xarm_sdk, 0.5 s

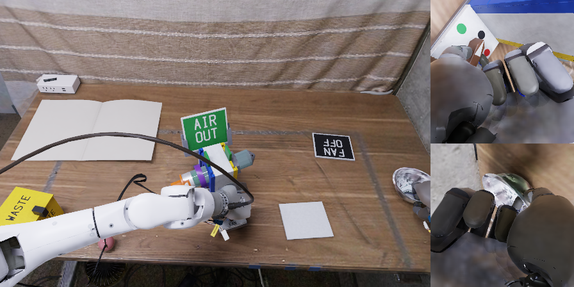R 498 -600 39, 36 -15 -92, -86 35 -38, 2, tips -9 -161 228, -6 -167 227, 4 -138 136, 28 -137 128, 36 -151 114. L 460 -59 40, 45 24 -86, 49 -87 2, 13, tips -50 157 218, -49 176 219, -24 140 124, -1 144 121, 16 150 113. Camera 27 -1 824, 66 -2 -75, -1 -100 1
right.set_servo_cartesian([498.1, -599.8, 39.0, -157.4, -0.2, -112.1])
right.set_gripper_position(19)
right.move_thumb(-9.2, -161.2, 227.5)
right.move_index(-6.1, -166.7, 227.3)
right.move_middle(3.6, -138.4, 136.0)
right.move_ring(28.4, -136.7, 127.7)
right.move_little(36.3, -150.9, 114.0)
left.set_servo_cartesian([460.3, -58.6, 40.1, 179.0, -30.3, 30.0])
left.set_gripper_position(112)
left.move_thumb(-50.0, 156.7, 217.6)
left.move_index(-48.9, 176.3, 218.8)
left.move_middle(-24.2, 140.3, 124.5)
left.move_ring(-0.6, 143.8, 121.0)
left.move_little(16.0, 150.3, 113.2)

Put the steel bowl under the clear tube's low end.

right.set_servo_cartesian([496.8, -599.8, 36.8, -157.8, -0.2, -112.2])
right.set_gripper_position(0)
left.set_servo_cartesian([459.0, -56.1, 37.6, 179.8, -30.8, 16.5])
left.set_gripper_position(381)
left.move_thumb(-56.5, 145.2, 221.9)
left.move_index(-53.8, 189.0, 222.6)
